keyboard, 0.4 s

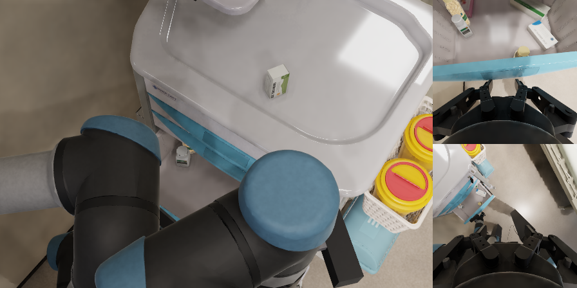R 52 664 151, -2 100 -1, 23 -1 -97, 85. L -118 1268 404, 27 91 32, 76 0 -65, 52. Camera 973, 0 88 47, 100 0 0

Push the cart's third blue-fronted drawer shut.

L> d14 f1 w19 i2 q1 l2 x1
